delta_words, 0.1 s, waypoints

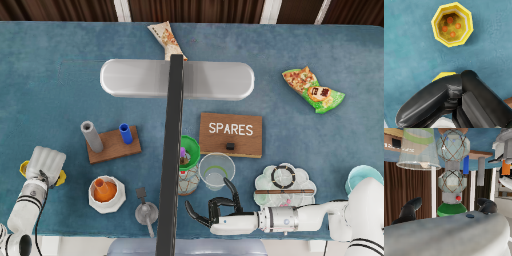R 38 1028 303, -49 26 83, -86 1 -51, 98, tips -2 75 139, -10 162 144, -18 70 92, -34 75 80, -51 77 69. L -373 1163 385, 0 100 0, 22 0 98, 15, tips -3 100 113, 16 117 144, 20 69 88, 37 74 78, 53 77 69. Camera 1209, 0 91 42, 100 0 0

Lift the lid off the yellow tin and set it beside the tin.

R near 1 tipaway 0 open 6t500501500i500499500 L right 7 down 9 tipaway 0 close 15t500500500i500500500
